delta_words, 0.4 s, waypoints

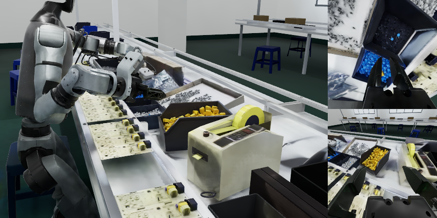R -33 234 814, 70 30 64, 67 4 -74, 82. L -112 386 1318, 8 99 -9, -71 -1 -71, 16. Camera 467, 0 33 95, 100 0 0

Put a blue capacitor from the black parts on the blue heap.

R tipaway 0 L right 11 down 28 near 41 tipaway 4 cw 4 tipleft 5 close 1
